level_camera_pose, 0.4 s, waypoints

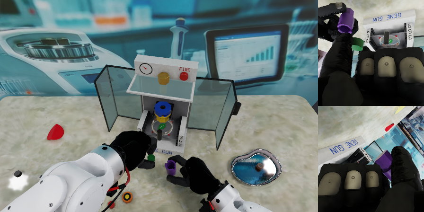R 38 604 298, -96 26 11, -11 3 -99, 23, tips -34 -109 211, -35 -154 209, -15 -109 143, -2 -110 132, 8 -111 124. L -20 503 288, 61 79 7, -10 -1 100, 17, tips -21 114 208, -23 152 206, -10 112 139, 3 112 130, 13 114 120. Camera 715, 0 72 70, 100 0 0
R509651324404526511489503401023t500500500i500500500m500500500r500500500l500500500 L495626322561579507490499600017t500500500i500500500m500500500r500500500l500500500

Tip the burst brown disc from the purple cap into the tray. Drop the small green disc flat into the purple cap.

R502651323402515509490498400007t499500500i499499500 L502632322561579507490499600000
